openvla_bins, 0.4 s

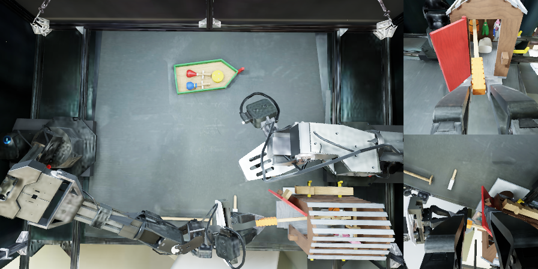R 147 73 577, -1 27 96, 93 -36 11, 20. L 151 225 657, 97 -11 21, 12 99 -7, 16. Camera 870, -2 -7 -100

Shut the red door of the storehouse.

128 128 128 128 128 128 81 128 128 128 128 128 128 0
